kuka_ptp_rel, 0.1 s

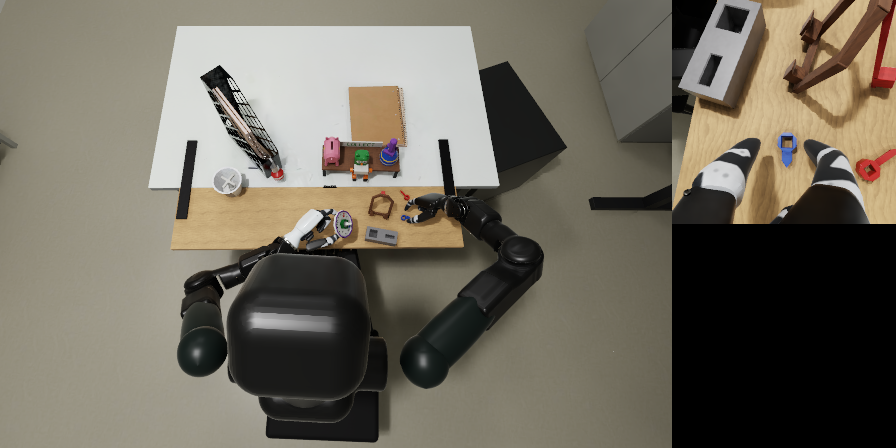R joints -71 -59 102 19 24 -8 17, 446 -270 37, -12 50 -86, 99 16 -5, 33, tips 8 45 211, 14 92 203, -3 55 138, -25 64 135, -47 75 136. L joints -30 25 -58 -8 6 9 23, 373 -48 119, -2 -100 5, 98 -1 20, 37, tips 7 47 189, 16 136 186, 25 88 133, 47 96 126, 69 107 120. Camera 31 -35 1120, 32 0 -95, 4 -100 1

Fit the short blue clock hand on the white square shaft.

R: PTP_REL {A1 0.01, A2 0.03, A3 -0.05, A4 0.00, A5 0.00, A6 0.02, A7 -0.02}
R: GRIP(42.1)
L: GRIP(0.0)
